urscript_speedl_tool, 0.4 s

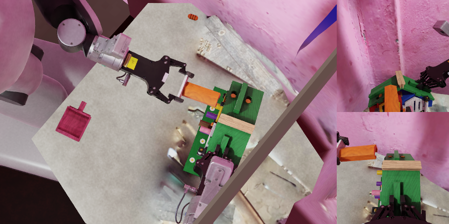R 114 1128 111, 31 50 81, 94 -1 -35, 12. L 29 1092 252, 91 20 -38, -39 5 -92, 52. Camera 1343, 0 98 18, 100 0 0

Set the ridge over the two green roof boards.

speedl(in_tool([0.000, 0.000, 0.000, 0.00, 0.00, 0.00]), a=5) # right
rq_move(255) # right
speedl(in_tool([0.008, 0.038, 0.005, -0.01, -0.16, 0.00]), a=5) # left
rq_move(216) # left
